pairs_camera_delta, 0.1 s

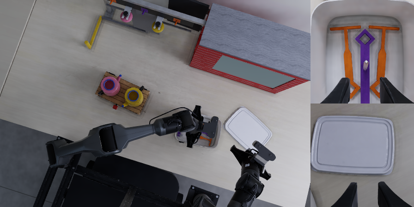R 359 188 1060, 32 -28 90, 77 64 -7, 21. L 174 102 1144, 34 19 92, -23 97 -12, 32. Camera 1232, 0 -12 -99

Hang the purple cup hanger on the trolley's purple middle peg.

R: position x=+0 y=+0 z=+0 grip=+1 | L: position x=+7 y=+6 z=+18 rotation rx=-0.4 ry=+0.0 rz=-0.3 grip=+1
